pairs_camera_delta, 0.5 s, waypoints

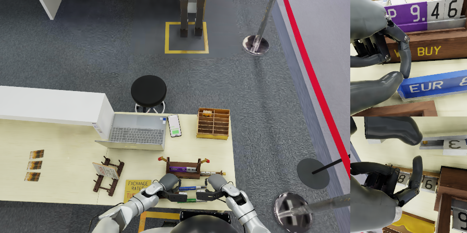R 177 400 1290, -35 47 81, -5 -88 48, 22, tips 67 96 114, 65 118 142, 46 91 76, 21 106 83, 1 113 79. L 22 407 1303, 43 52 74, -38 84 -37, 0, tips 58 -117 75, 55 -127 120, 32 -104 59, 13 -114 66, -8 -116 61. Camera 1385, 0 -47 -88

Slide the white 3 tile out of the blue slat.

R: position x=-45 y=-2 z=+1 rotation rx=+0.4 ry=+0.7 rz=+0.9 grip=+4 thumb thumb_x=+0 thumb_y=+0 thumb_z=+0 index index_x=+0 index_y=+0 index_z=+0 | L: position x=+0 y=+0 z=+0 thumb thumb_x=+0 thumb_y=+0 thumb_z=+0 index index_x=+0 index_y=+1 index_z=+0
